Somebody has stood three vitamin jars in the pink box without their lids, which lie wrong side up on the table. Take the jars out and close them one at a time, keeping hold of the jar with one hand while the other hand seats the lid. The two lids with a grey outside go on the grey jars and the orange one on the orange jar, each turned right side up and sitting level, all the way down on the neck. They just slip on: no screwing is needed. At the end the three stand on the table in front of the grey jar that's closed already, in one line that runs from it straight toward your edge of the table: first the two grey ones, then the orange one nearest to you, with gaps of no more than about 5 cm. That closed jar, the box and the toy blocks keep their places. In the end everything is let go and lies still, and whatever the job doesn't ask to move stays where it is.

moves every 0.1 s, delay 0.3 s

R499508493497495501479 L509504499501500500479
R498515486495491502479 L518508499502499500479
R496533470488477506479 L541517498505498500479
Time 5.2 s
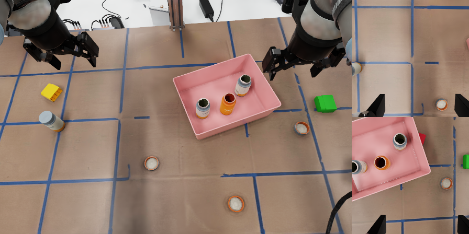C566 R560621330509599507600491499088 L429618342502600508600498503088

R494548456482465510490 L561524497507497501490
R492560445477452517488 L580531496510496501487
R491568438474443523500 L592536495513495501500
R490569436476438531500 L600540494515493502500
R489569436478435537500 L604544494517493502500
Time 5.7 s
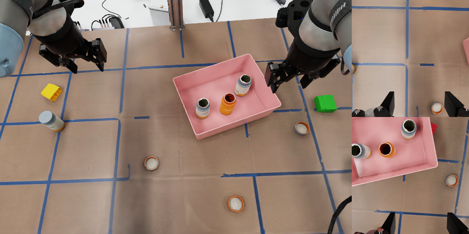C566 R559627324504600500599496516066 L437622341502599511600498504066

R489567438483437545500 L606545494518492502500
R488565440487439550500 L606546494519491503500
R488564442494443556500 L606546494520491503500
R487564443499446561500 L606547494521491503500
R486565443506452565500 L606548495521491504500
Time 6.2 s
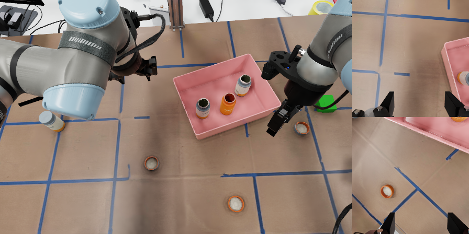C566 R557648305483594471566533568067 L466634341498596527599499511067

R485567442511456568500 L605548495521491504500
R483572440518462570500 L604550496520491504500
R481576438523467572500 L604550497519492504500
R479578439527474568500 L602554498518492504500
R477580441528480564500 L600557500516493504500
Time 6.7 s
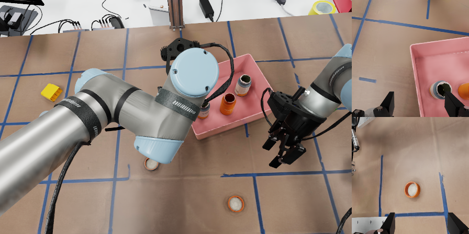C566 R553666289454575452498553584067 L498649340491589546598500520067

R478567451525487552500 L588557502514494504500
R481553461520492539500 L577555503512495503500
R486534474513496525500 L556543503509496502500
R491519485508498514500 L538532503506497501500
R495510492504499507500 L523520502504498501500
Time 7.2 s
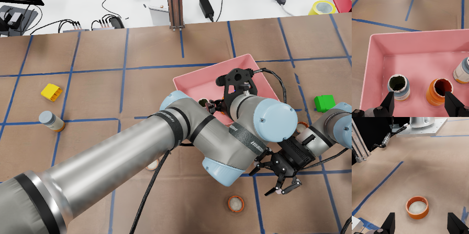C566 R548688273428547450451517586067 L527665340483579559596500528067

R498504496502500504500 L513511501
R499502499 L507505501
L504502500
L502500500
hold
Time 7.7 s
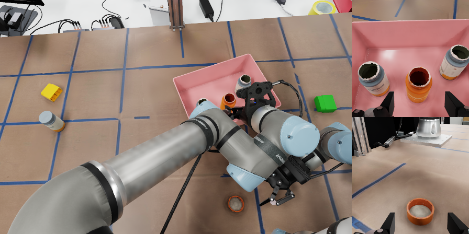C566 R546695268422539451447501585067 L538674341479575563595500531067

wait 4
R497502498 L498505504499503500500
R494505497 L496510508499505500500
R487511493 L493524515499507500500
R480516489 L490537522500507500500
R475519487 L490547526500506500500
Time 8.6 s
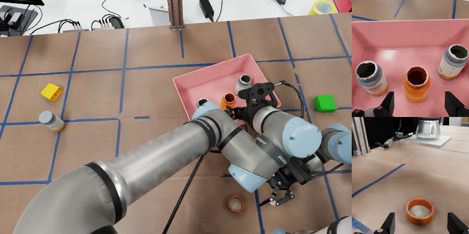C566 R546695268421539452448500585067 L539675341480574564595500530067

R473521486 L490553528500504500500
R475519487 L492548525
R478517488 L493543521
R484513491 L495532516
R488510493 L496523512
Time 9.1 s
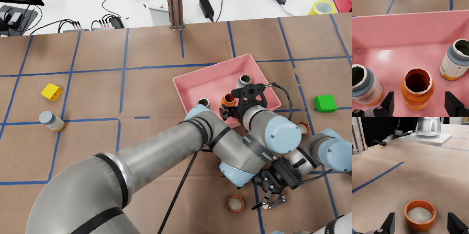C566 R540699265421539452448500585067 L537685347484574565597500524067

R493506495 L497514508
R495504497 L498509505
R497502498 L499505503
R498501498 L499503502
L499501501
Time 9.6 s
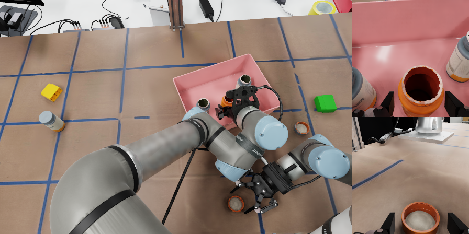C566 R535703263421539452448500585067 L536694351484574565597500523067

L499501501
R500500499500500500460 L499500501500500500460
R500499500500500500460 L500500501500500500460
R500499500500500500460 L500500500500500500460
hold
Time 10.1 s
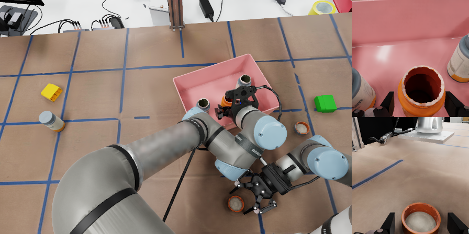C566 R535704263421539452448500585067 L536695352484574565597500523067

R500499500500500500460 L500500500500500500460
R500500500500500500460 L500500500500500500460
R500500501500500500460 L500500500500500500460
R500494501500500500460 L500491500500500500460
R500487501 L500483500
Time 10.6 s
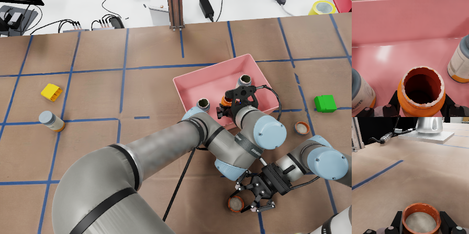C566 R535703262421539452448500585049 L536695352484574565597500523051

R497466503 L500463500
R495447505499500500490 L500443500
R489426509490499504490 L493428496500507500490
R484410512482499507490 L487418492501513500490
R480403514465497514490 L471421483501528500490
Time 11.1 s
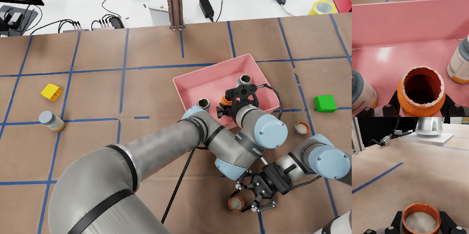C566 R535700263421539452448500585049 L535692352484574565597501523051

R478400516450497518490 L458426475502541500490
R477405518437496521490 L445436467503556499490
R477412520429495521490 L437444461503566499490
R477420523423494519490 L434452456504573498490
R477427525420493517490 L433457453505576498490
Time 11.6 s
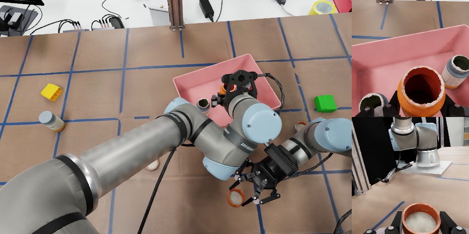C566 R530674266420517443445516582049 L530670349497575566600500504051

R476433527418492514490 L436462453505575497490
R475438528418492511490 L439466454505573496490
R473443530417490507490 L443470456504568495490
R472446531417489504490 L445472458503565495490
R469451533417487501490 L447473460503561494490
